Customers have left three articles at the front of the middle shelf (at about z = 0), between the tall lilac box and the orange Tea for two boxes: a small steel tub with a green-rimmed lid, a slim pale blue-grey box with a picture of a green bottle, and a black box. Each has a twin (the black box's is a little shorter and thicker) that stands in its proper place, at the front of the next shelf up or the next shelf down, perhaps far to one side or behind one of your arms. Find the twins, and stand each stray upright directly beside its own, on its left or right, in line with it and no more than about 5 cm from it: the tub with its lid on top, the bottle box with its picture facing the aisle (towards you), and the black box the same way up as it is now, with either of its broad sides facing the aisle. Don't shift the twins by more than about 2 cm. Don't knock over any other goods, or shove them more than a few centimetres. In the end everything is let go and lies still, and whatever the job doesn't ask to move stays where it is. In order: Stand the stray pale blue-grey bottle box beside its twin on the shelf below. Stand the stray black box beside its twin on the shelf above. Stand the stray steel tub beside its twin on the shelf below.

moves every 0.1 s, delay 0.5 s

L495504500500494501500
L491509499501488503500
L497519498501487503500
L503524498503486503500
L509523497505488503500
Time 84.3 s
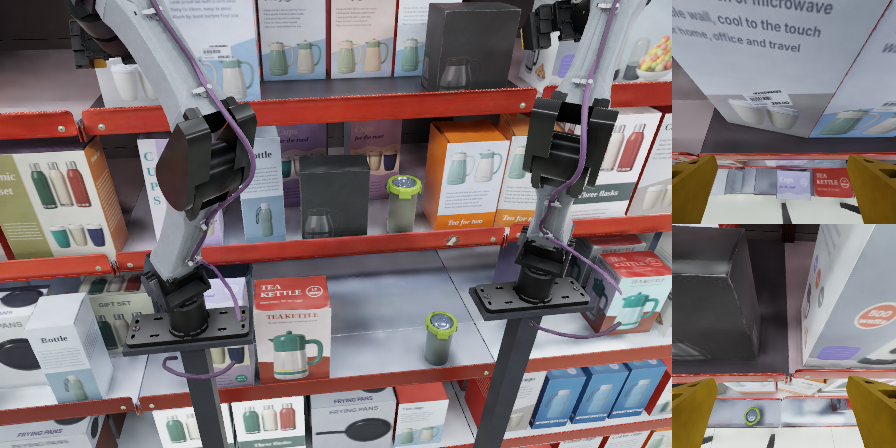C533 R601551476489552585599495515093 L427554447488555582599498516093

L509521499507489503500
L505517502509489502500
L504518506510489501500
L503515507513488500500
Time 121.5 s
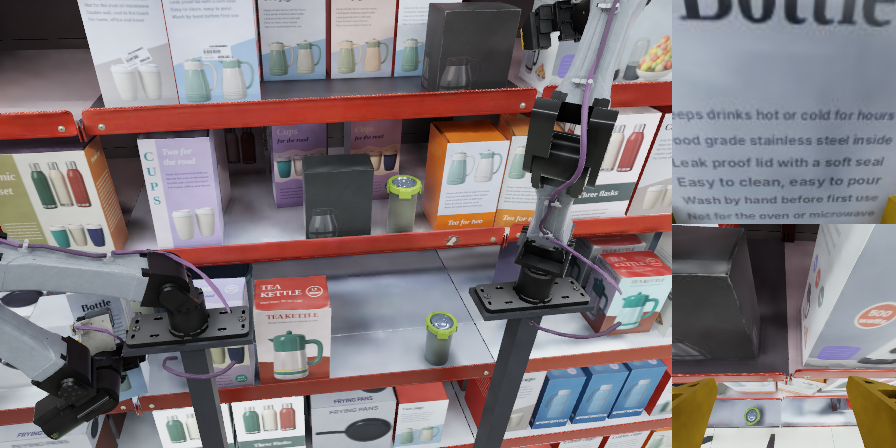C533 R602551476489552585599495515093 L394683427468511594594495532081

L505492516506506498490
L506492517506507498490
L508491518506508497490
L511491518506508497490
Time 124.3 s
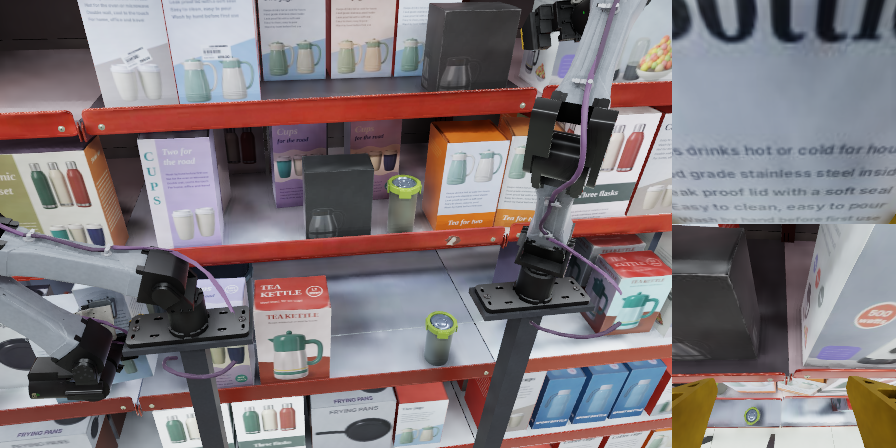C533 R602551476489552585599495515093 L393685436482509598598491519081

L499514496504499506490
L491518498504501507490
L489517502504503506490
L492514506504504504490
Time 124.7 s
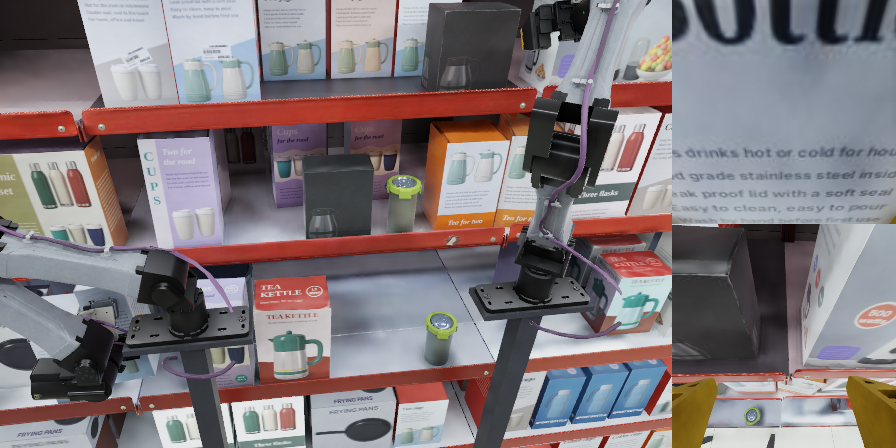C533 R602551476489552585599495515093 L395686435480508598598493520081

L496506511504506502490
L498499515504507501490
L502496519504508501490
L503497520503508501490
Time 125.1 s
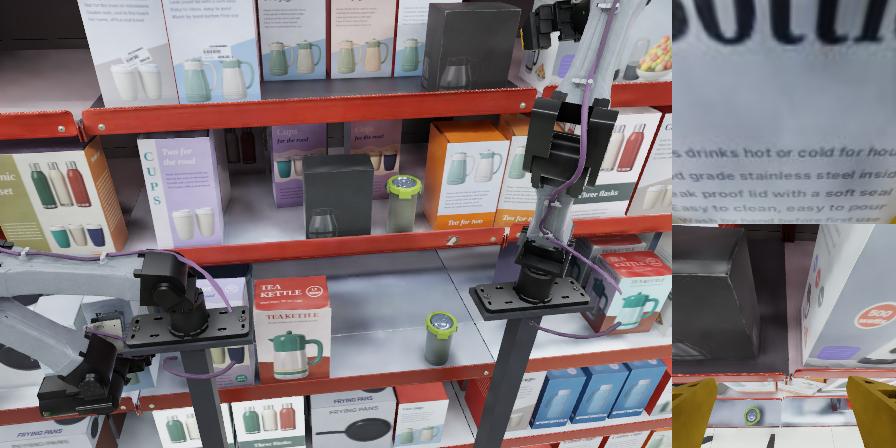C533 R602551476489552585599495515093 L393694434479508597598500521081

L506504519503508500490
L508509517503508500490
L505513511503505500490
L498513506503503503490
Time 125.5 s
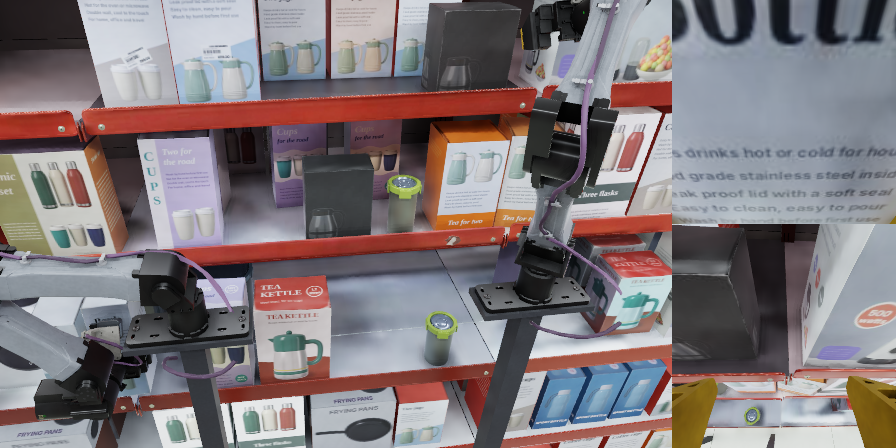C533 R602551476489552585599495515093 L392697436483508598599500517081

L496508504503503504490
L496506503503502505490
L497504502503503505490
L498504502503503505490
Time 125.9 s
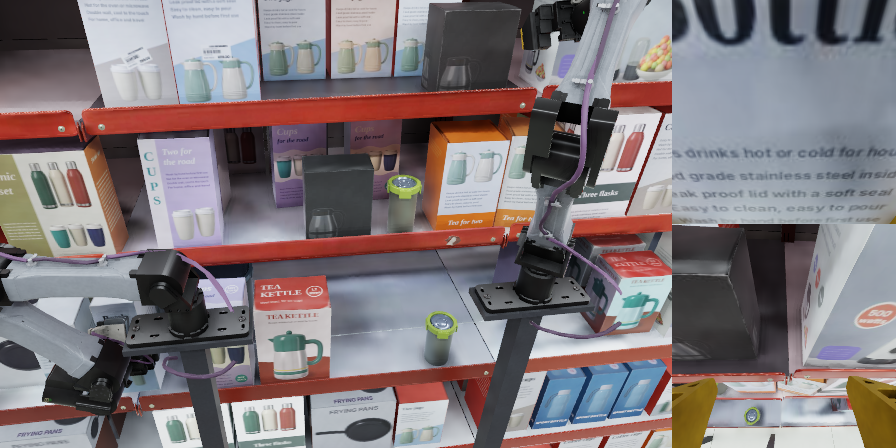C533 R602551476489552585599495515093 L395702441490508599599494510081

L499502502503503504490
L498502502501502504490
L499503502500501503490
L498505502498500503490
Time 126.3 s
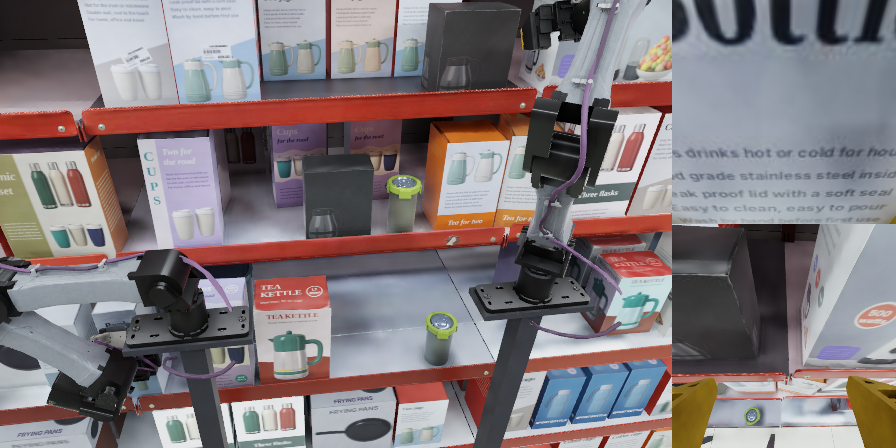C533 R602551476489552585599495515093 L394706441489507599599495511081

L498504502
L498503502
L498503502
L498503502
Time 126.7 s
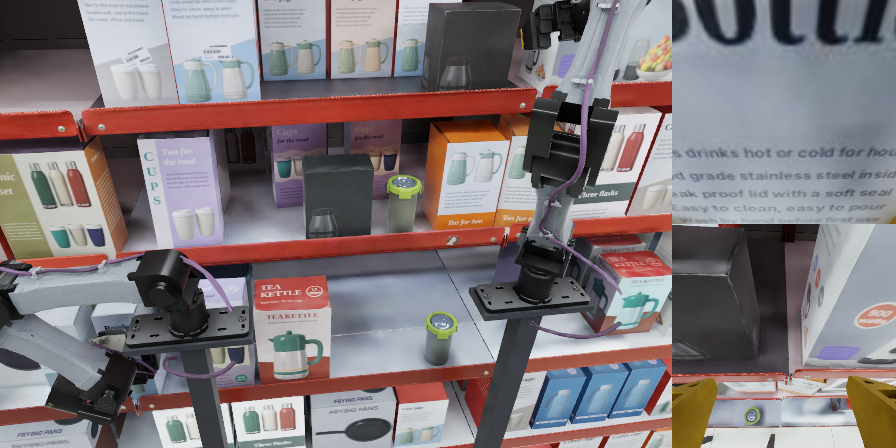C533 R602551476489552585599495515093 L393708441489508599599497511081

L497502502
L498502502
L497502502
L497502502
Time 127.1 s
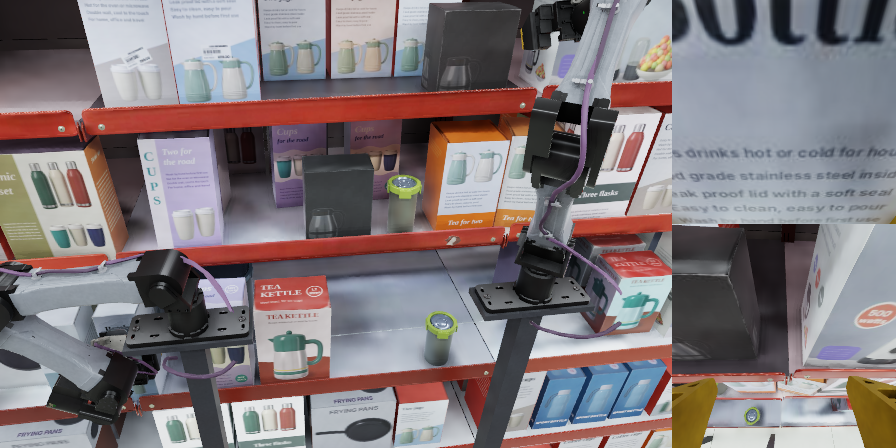C533 R602551476489552585599495515093 L393708441489508599599497511081

L498502502
L498502502
L498502502
L498502502
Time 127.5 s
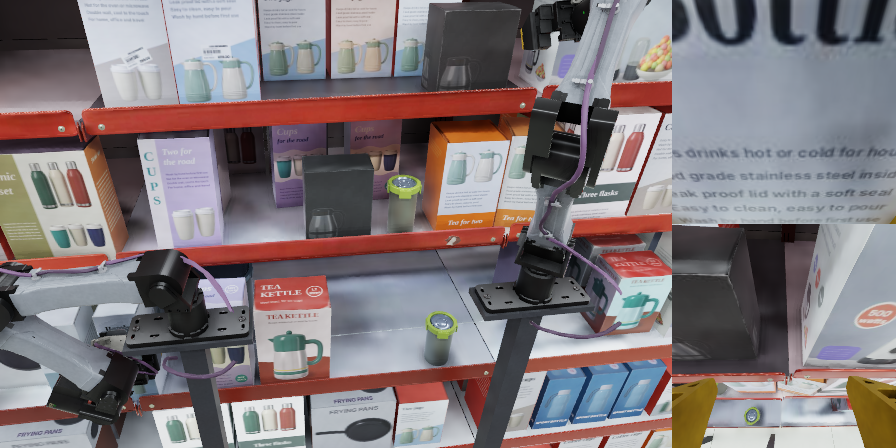C533 R602551476489552585599495515093 L393708441489508599599497511081

L498502502
L497502502
L498502501
L498502500
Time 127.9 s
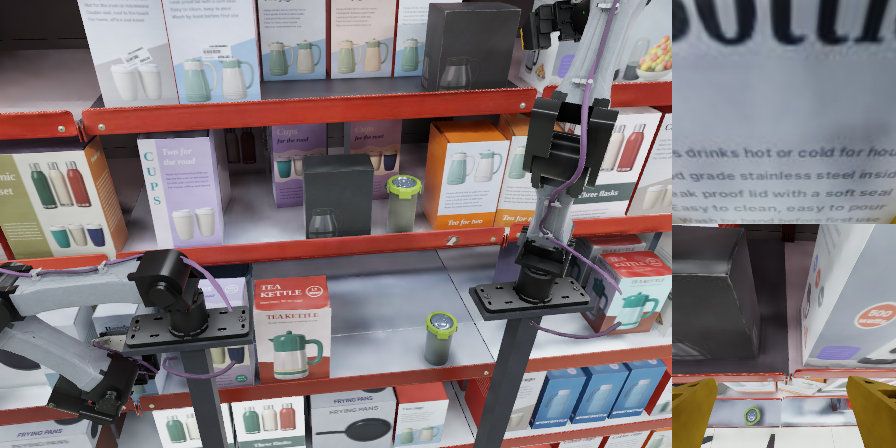C533 R602551476489552585599495515093 L393708441489508599599497511081

L498502500
L499502500
L499502500
L499502500
